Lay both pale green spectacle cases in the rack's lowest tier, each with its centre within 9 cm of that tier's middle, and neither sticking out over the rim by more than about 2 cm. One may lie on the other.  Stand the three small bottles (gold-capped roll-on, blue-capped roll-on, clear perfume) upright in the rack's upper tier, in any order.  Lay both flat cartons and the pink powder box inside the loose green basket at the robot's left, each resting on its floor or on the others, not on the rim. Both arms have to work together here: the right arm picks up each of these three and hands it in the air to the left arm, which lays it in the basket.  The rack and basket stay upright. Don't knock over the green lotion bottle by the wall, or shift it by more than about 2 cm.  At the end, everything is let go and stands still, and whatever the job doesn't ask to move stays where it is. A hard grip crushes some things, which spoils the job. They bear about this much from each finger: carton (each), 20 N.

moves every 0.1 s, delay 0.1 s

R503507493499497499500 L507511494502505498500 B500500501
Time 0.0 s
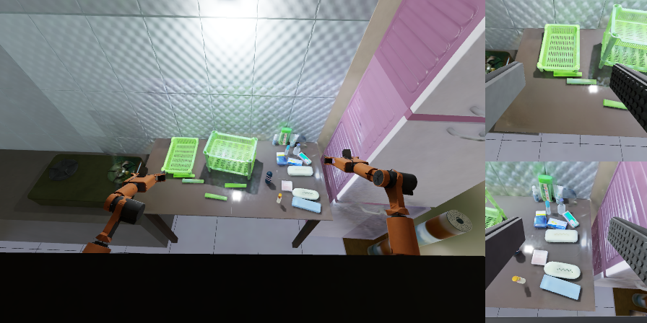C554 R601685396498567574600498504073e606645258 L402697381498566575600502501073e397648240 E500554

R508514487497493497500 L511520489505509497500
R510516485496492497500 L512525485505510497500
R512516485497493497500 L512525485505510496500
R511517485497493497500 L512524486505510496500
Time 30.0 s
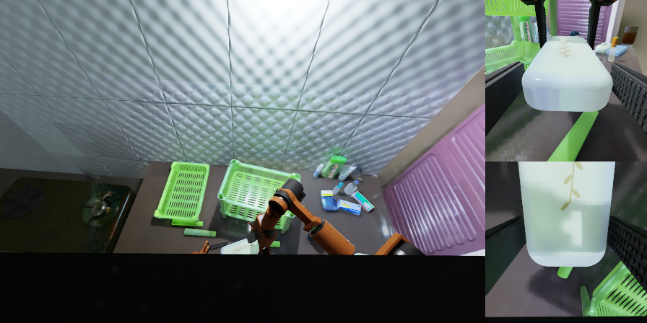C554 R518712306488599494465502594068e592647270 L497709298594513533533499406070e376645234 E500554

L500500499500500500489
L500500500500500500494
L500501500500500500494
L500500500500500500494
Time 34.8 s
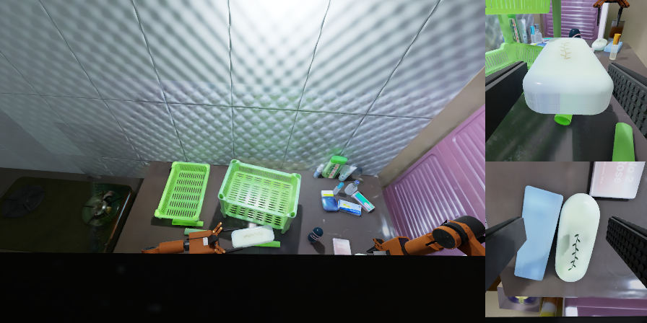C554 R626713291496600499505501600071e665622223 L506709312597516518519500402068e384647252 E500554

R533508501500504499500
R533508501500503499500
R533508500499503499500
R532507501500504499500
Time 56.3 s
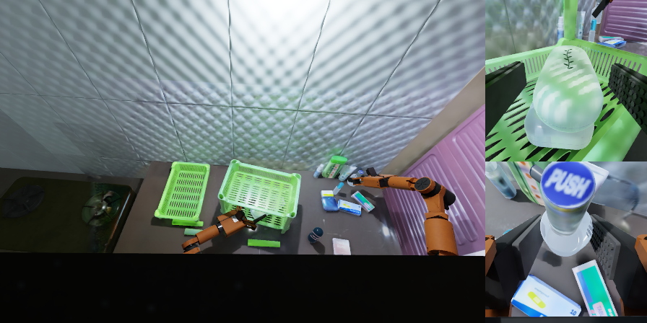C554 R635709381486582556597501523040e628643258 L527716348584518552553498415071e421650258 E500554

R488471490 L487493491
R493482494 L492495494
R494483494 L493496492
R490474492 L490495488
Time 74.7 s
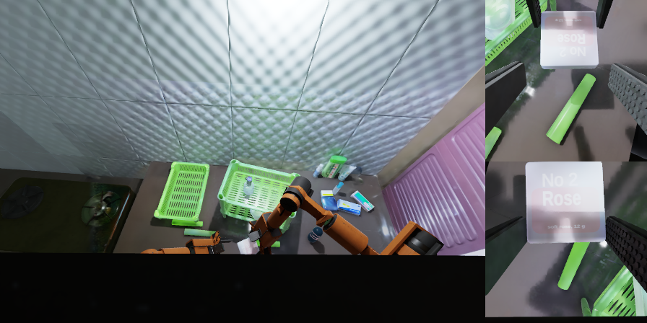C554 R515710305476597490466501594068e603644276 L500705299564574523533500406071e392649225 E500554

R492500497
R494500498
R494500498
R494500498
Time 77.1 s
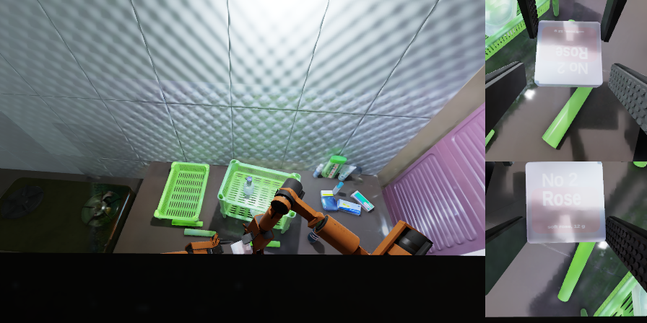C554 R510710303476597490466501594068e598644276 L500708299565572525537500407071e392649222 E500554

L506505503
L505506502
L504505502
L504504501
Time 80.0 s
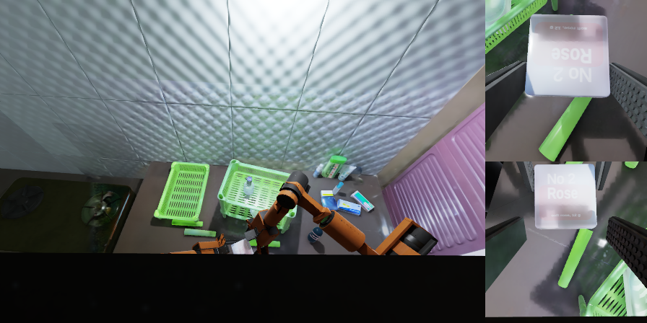C554 R514702304476597490465501594071e601643278 L503712300564573525536500407068e396650223 E500554

R534493498 L469502498500498501500
R534494498500501500500 L470502508499496501500
R534494498 L474502517499494501500
R533494498 L477501523499493502500
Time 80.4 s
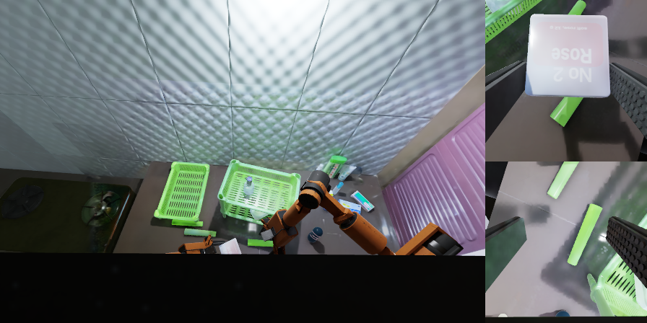C554 R527699303476597490466501594071e613643276 L491713300562574527540500409068e387647221 E500554

R534495498500501500500 L478501525499493502500e490499511
R534495498 L478501525500493501500e488499512
R535496500500502499500 L477501525500494501500
R534496501 L477501523499493502500
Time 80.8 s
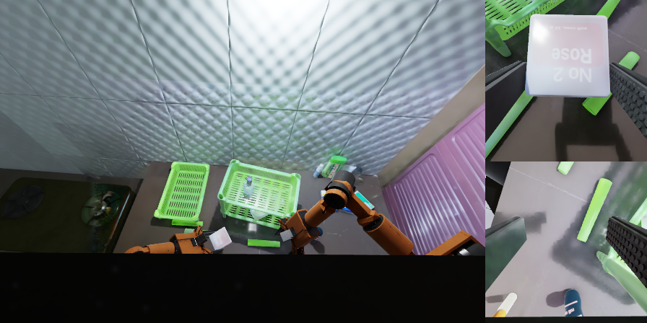C554 R541696302476597491467501594071e625641272 L481713311557575532550499413068e384647224 E500554

R534497502500502500500 L478501524499493502500
R535498503500503500500 L478501524499493501500
R534499504500503500495 L478501526500493501500
R534500505500503500495 L479501526500493502500e493499515
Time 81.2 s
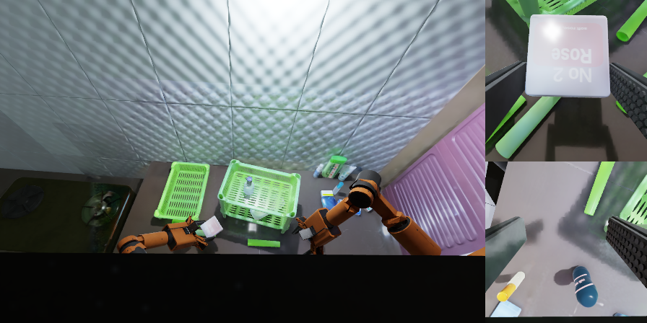C554 R556695303476597491470501595071e637638267 L472713322552577538559499420068e383647228 E500554

R534501507500503500495 L480501526499493501500e493499518
R534502508500504500495 L480501527499494501500
R533503509500504500500e517493486 L481501528499493501500
R533504510499504500500e516493487 L482501528499493502500
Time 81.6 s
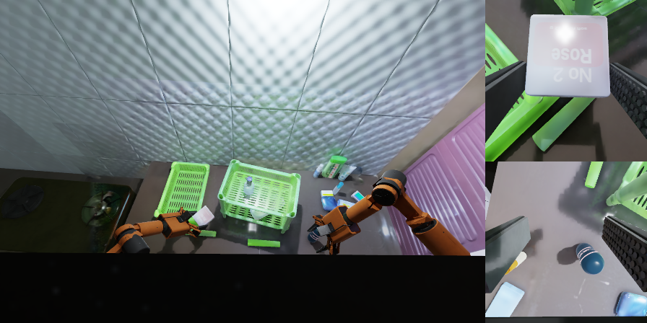C554 R570695306475597493475501597064e647634262 L463714333546578542568499426068e381647234 E500554

R532505511499505500500 L483500528499493502500
R531505512500505500500 L483500528499493501500
R531505512500505500500 L484500529499493501500e500500520
R531505512500505500500 L484500530499493501500e500499521
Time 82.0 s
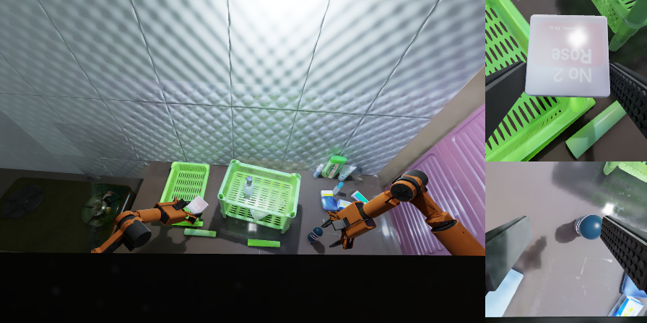C554 R584697311474596494481501598063e654631257 L455714345540580545575499434068e383647241 E500554

R531506513500505500500 L485500530499493501500
R530507514500505500500 L485501530499493501500
R529507515500506500500 L486501531499493501500
R529508516500506499500 L487501531499493501500
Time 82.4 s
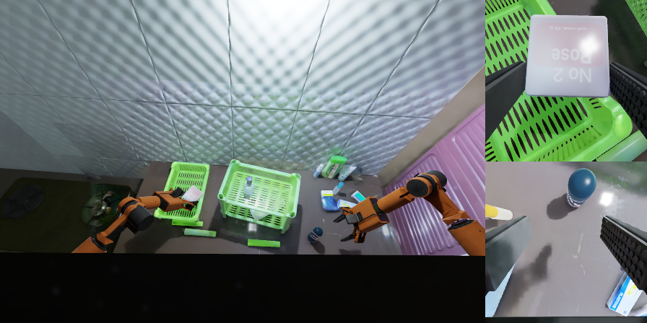C554 R597700317474596496489501599063e659627254 L448715358533582547582500443068e385647250 E500554

R528509517500506499500 L488500531499493501500
R527509518500506500500 L487500530499493501500
R526510519500506500500 L488500531499494501500
R525511519500506500500 L488500532499493501500
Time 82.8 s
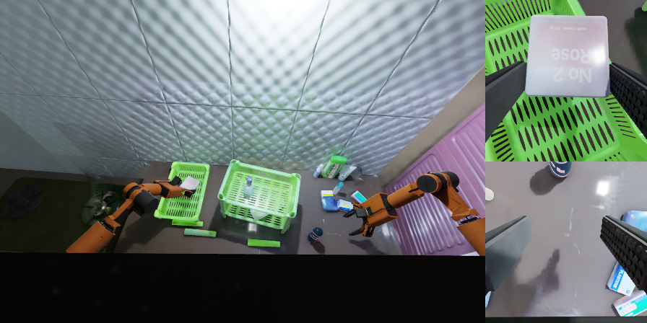C554 R609704324474597498498502600063e661626254 L443716371527583549588500452068e390646259 E500554

R524511520500506500500 L488499532499493501500
R523512521500507500500 L489500531499493501500e506493527
R522512522500507501500 L492499521499495500500
R521513522500507501500 L495499511
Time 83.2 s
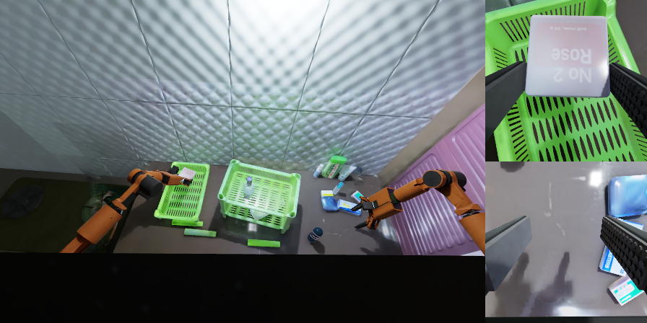C554 R620709333474597500508502600063e661625257 L437716384520585549592500462068e393644270 E500554

R520513523500507500500 L497500509500499500500
R520514523500506500500 L497500508500498501500
R520514523500507500500 L497500508
R519513523500507500500 L497500508500498500500
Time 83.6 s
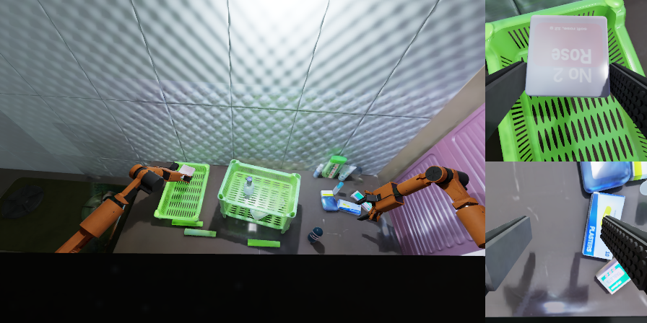C554 R629715343474596503518502598063e658626263 L436716387519585549593500464068e394643273 E500554

R511507513501503500500 L498500505
R509507511500503500500 L499500504
R512509514500504500500 L498500505
R512508514500504500500 L498500505500499500500
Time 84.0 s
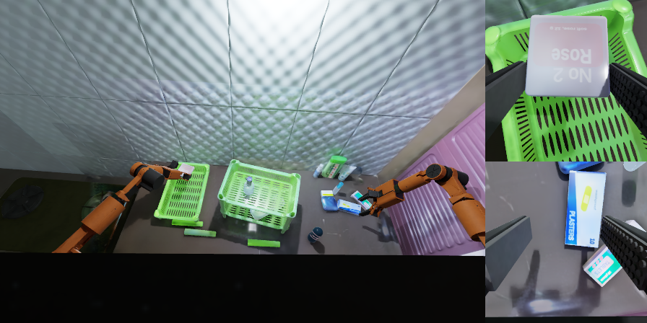C554 R635719350474596505525502597063e656626268 L435716390518585550594500465068e394643275 E500554

R506505508 L499500503
R501507504
R499510503500501500500
R499509503
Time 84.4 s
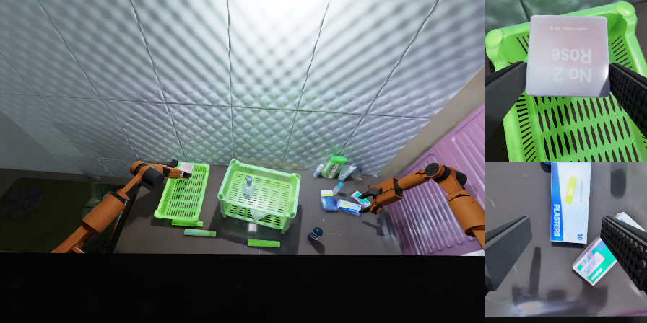C554 R638723353474596506528502596063e654626272 L435716391518585550594500466068e395642276 E500554

R499507502
R500506502
R500505502
R499505501
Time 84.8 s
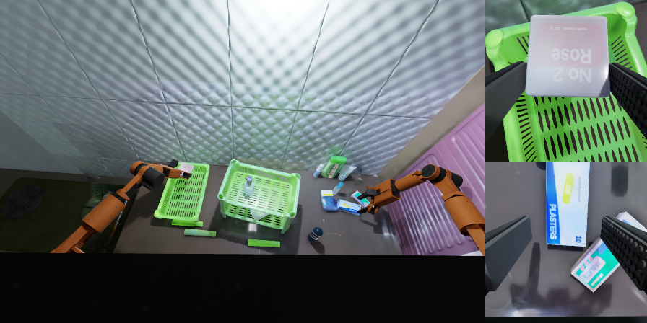C554 R638726354474596506528502596063e652626273 L435716391518585550594500466068e395642276 E500554

R499505501
R500505502500501500500
R500504501
hold
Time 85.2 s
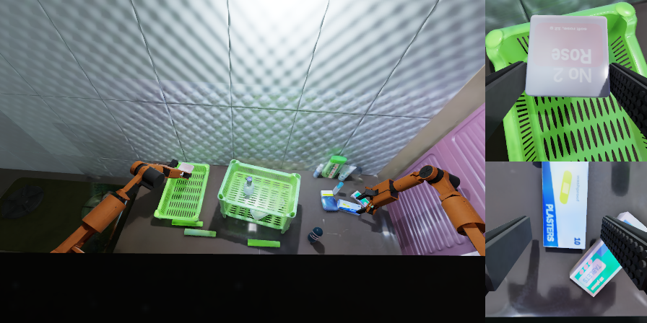C554 R637728354474596506529502596063e651627274 L435716391518585550594500466068e395642276 E500554

hold
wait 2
R497503500 L497513500
R494506500501501500500 L495525501500499500500
R494511501501501500495 L495529500
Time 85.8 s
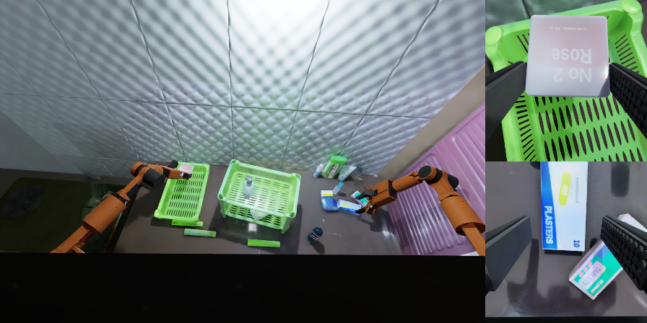C554 R637728355475596507529501596063e650627274 L434720391518585550594500467068e395642276 E500554

R496515501500500500495 L497529500
R496514501500500500495 L499525500
R496513500 L500522500
R497507501500500500495 L500517501
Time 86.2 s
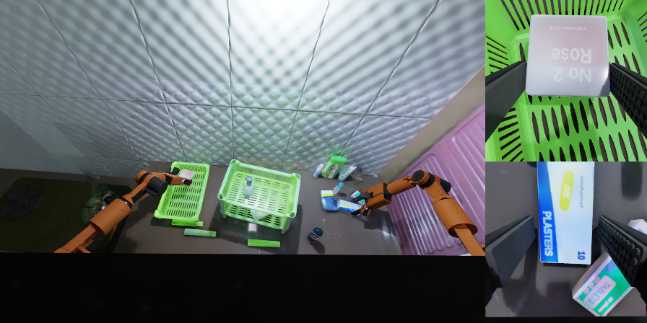C554 R635734355475596507530501595058e648629275 L433732391517585550595500467068e397642277 E500554

R499502501500500500495 L500514501
R500500501500500500495 L500507500500500500514
R500500500500500500495 L500501500500500500505
R500500500500500500495 L500500500500500500505
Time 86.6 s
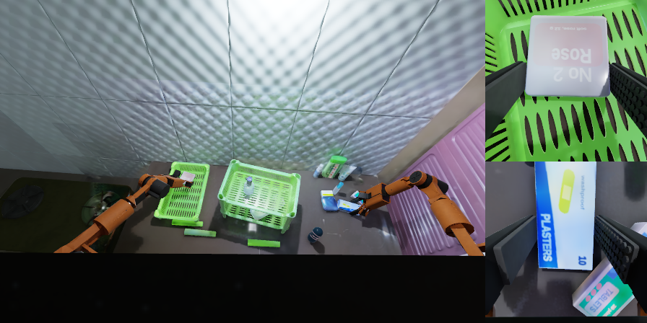C554 R634735355475596507530501595051e646629276 L433736391517585550595500467069e399642278 E500554

R500500500500500500495
hold
hold
hold
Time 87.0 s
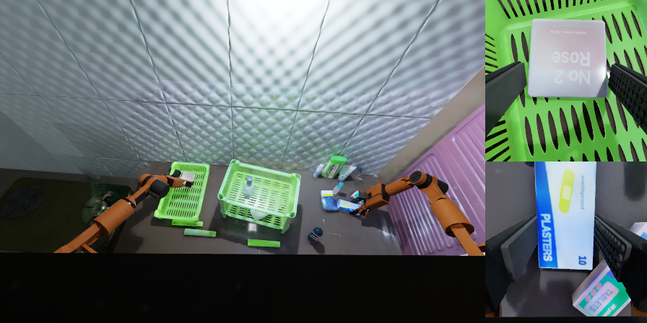C554 R634735355475596507530501595048e646629276 L433736391518585550595500467071e399642278 E500554

R500500500500500500495 L499486498
R500500500500500500508 L499471497
L499478497
L503481491500502500500
L508476483500504500500
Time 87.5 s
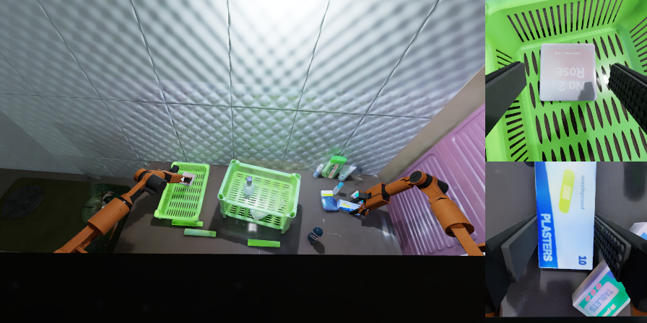C554 R634735355475596507530501595048e647629276 L433726391518584551594500467071e396643275 E500554

L505484489
R502486498 L508495485500503500500
R503471497 L514495478501506499500
R504478498 L510498482501504499500e490502488
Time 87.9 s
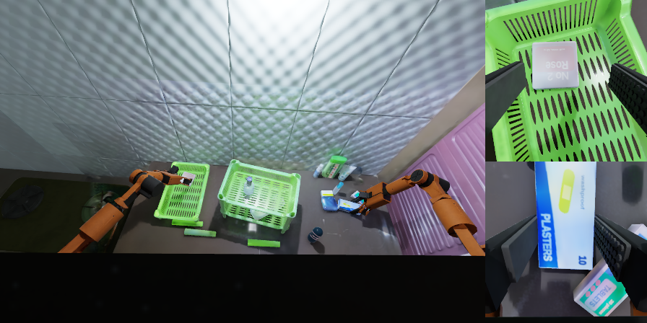C554 R634731355475596507530501595048e648629274 L437719384521584550592500462071e393644270 E500554

R496482491500496500500 L510498481501504500500
R487479482500494500500 L515495475501507500500
R490487488500496500500 L510498484500505499500
R491489487500496500500 L510498483500504499500
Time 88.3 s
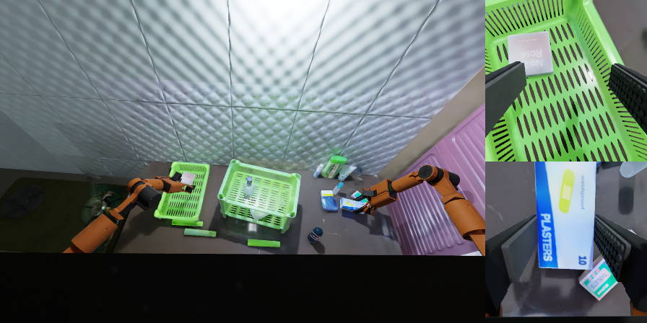C554 R632722351474596506525501597048e654627269 L442718375526583549589500455071e389645263 E500554

R485484482500494500500 L515495475501506500500
R483482480500493500500 L518495472501508500500
R483482479500494500500 L518495471501508499500
R484482479500494500500 L517494472501507499500
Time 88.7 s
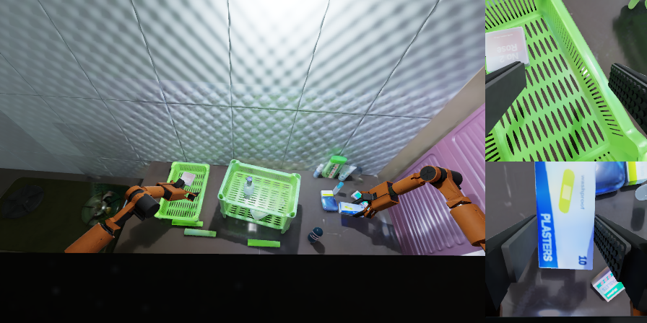C554 R625715343474596504517501599048e657626263 L449715366531582548584500446071e386646257 E500554

R483482480500493500500 L518494472501507499500
R483483479500493500500 L517495472501508499500
R481483479500494500500 L517496471501508499500
R480484480500494500500 L518495471501507499500
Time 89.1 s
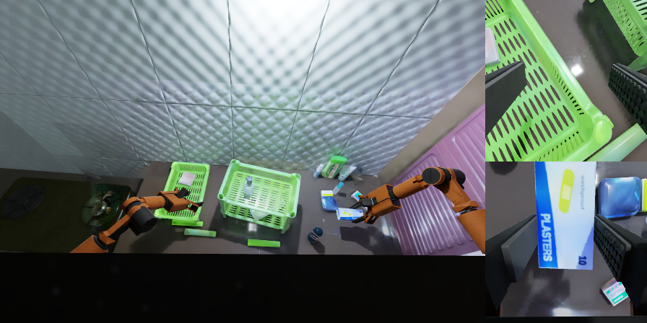C554 R617707334474596501507500600048e660625258 L456713353538581545577499437071e383646251 E500554

R480485481500494500500 L518495472501507499500
R479486481500494500500 L517495472501507499495e490498491
R477487482500494500500 L517494472501507499495e489497492
R476488483500494500500e494506498 L517495472501508499500
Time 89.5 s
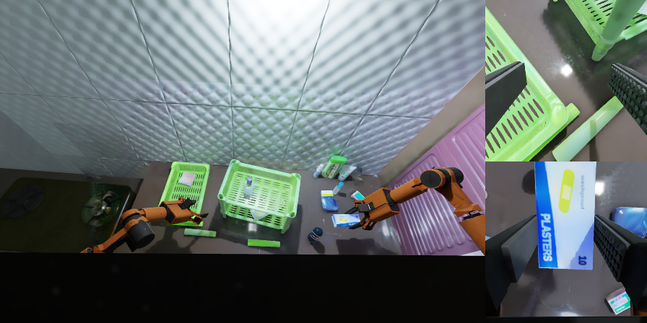C554 R608701326474596499498500600048e661625255 L464710341544579542570500429069e380646245 E500554

R475489483500494500500 L517495472500508499500
R473490483500494500500 L517494472500507499500
R473491484500494500500 L518494472501507499500
R472492486500495500500 L517495471501508499500
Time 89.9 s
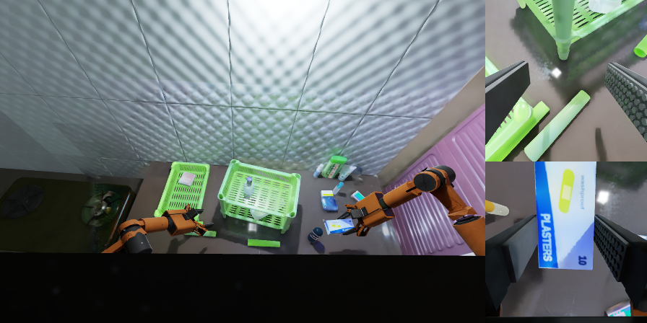C554 R597696318474596497489500599048e659627255 L472707329550578538561499421066e377645241 E500554

R471493486500495500500 L517495472501508499500e493498496
R471495486500494500500 L518495472501507499500e494498497
R471495487500495500500 L518494472501507499500
R470496488500495500500 L517494472500508499500
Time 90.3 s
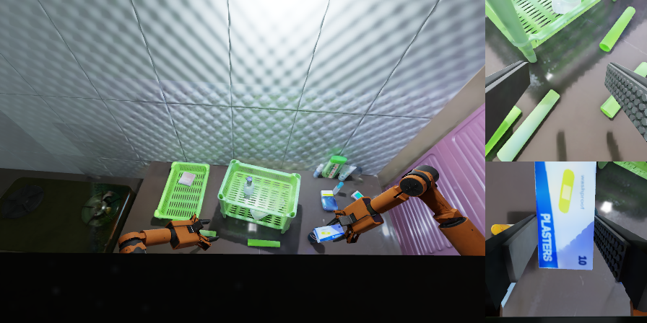C554 R585693312474596494481501598048e654631258 L479705317555577533552500414066e375645238 E500554

R469497489500495500500 L517494472500508499500
R468498490500496500500 L517494473501507499500e505502487
R468499491500496500500 L517495472501507499500e508503485
R468501492500496500500 L512497480500505499500
